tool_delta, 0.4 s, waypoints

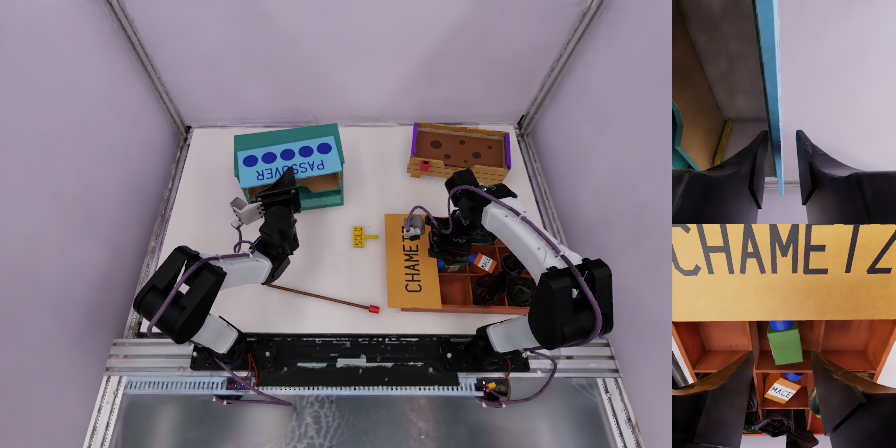R 257 850 394, -31 95 1, 3 0 100, 56. L -135 737 553, -22 0 98, -1 -100 -1, 27. Camera 954, -2 87 49, 100 2 0

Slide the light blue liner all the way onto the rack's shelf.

R499499498500500500501 L494496502501498501473
